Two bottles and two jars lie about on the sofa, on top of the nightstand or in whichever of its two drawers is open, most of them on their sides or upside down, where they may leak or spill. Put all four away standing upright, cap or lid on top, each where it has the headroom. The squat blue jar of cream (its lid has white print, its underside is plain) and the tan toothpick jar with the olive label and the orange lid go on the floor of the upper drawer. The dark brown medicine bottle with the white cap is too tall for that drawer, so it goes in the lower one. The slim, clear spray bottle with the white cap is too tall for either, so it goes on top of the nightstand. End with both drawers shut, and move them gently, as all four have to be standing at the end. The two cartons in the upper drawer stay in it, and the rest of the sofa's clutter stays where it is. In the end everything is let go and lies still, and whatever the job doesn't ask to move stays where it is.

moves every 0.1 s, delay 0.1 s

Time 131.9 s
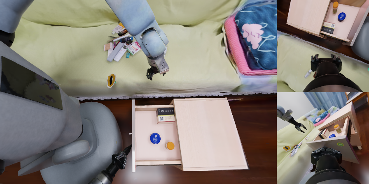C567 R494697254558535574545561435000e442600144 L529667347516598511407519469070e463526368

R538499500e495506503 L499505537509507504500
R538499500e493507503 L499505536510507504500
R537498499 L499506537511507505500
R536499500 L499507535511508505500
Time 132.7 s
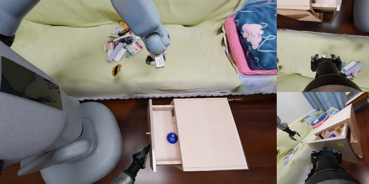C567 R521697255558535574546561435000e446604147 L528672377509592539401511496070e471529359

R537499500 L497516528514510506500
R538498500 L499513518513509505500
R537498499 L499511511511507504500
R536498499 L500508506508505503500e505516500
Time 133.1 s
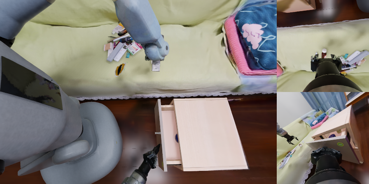C567 R535697255558535574546561435000e450607149 L527677386508584553401504509070e475535356

R531498500 L499506503505504503500e500513508
R525499500 L499505499
R520499500 L500503499501501500500
R517499500
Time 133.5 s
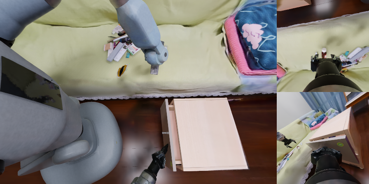C567 R544697255559534573546561435000e454609151 L527678387508582557401501513070e476539356

R515499500 L500502499501501501500
R512499500 L500502499e498506508
R510499500 L500502499e496507511
R509499500 L499503498
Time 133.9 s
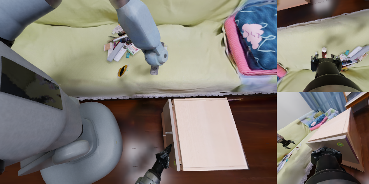C567 R548697256559534573546560435000e455611153 L527679388508581558401500514070e476540357

R509499500 L500502498
R509499500
R508499500
R506499500 Le497505508
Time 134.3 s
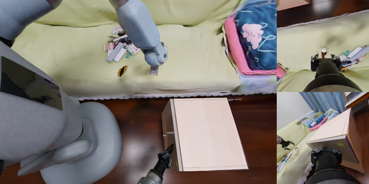C567 R551697256559534573546560435000e456611153 L527679387508581558401500514070e475541359

R504499500 Le497504508
R503499500 L500501498
R502499500
R502499500
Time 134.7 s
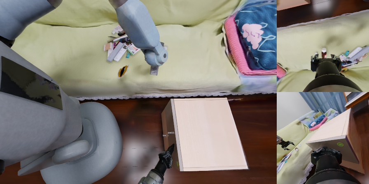C567 R551697256559534573546560435000e456611153 L527679387508581558401500514070e475543360

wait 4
R492499499 L501512504501500500488
R484499499 L502525509502500500488
R474509503499501506540 L501534514502499500491
R468519507498503511540 L501535516e500538508
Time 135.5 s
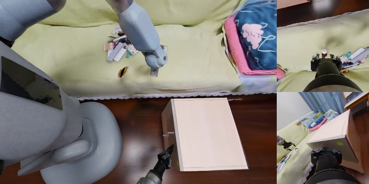C567 R548697255560536572543561433007e455611152 L528687390508580559401500513059e475549360

R477513507499502508533 L501521511e497525510
R481519509499501507513 L498515507
R485529509499502508500 L502513507
R484536511499502509500 L501512507
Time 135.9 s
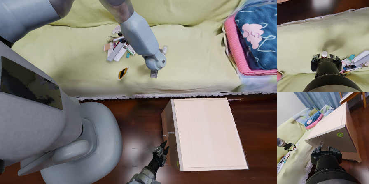C567 R541705257558544569533564431040e453613154 L529694393508580559401500513059e475557362

R486538508498502509500 L499508505
R489537508498502508500 L500503504501500500460e496507507
R490538508498502508500 L500501503501500500460e495506508
R491539507498502508500 L498502500499499500460
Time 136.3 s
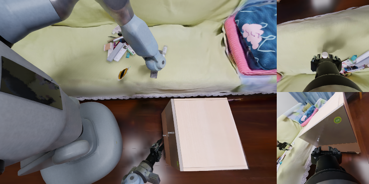C567 R538719261555552565523566428040e452620160 L529696394507579560401500513030e475560363

R492538507498502507500 L500501500499500500471
R493539507498502508500 L499500501500500500471
R494539507498502509500 L499500501500500500471
R497539506497503509500 L499493501
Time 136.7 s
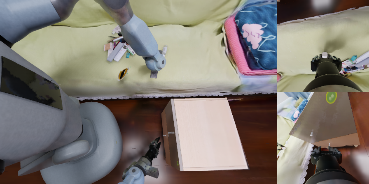C567 R537734264552559562513566426040e453627168 L529696394507580560401500513030e474560365

R498539506497503509500 L499486501
R501533507498502508500 L500473501495498498490e486478521
R505527506498501506500 L501466501491496496490e477471531
R506522505498501505500 L502465502490495495490
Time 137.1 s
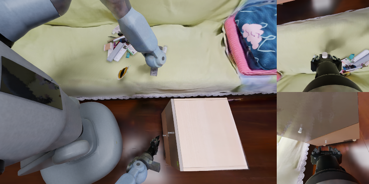C567 R539746266548566558504565424040e456632176 L528688395507583555401502510030e471554369

R501514504499500503500 L502479498494497497490
R497507501 L500483499495498498490
R495504500 L499484499495498499490
R495502501 L501480502495497498490
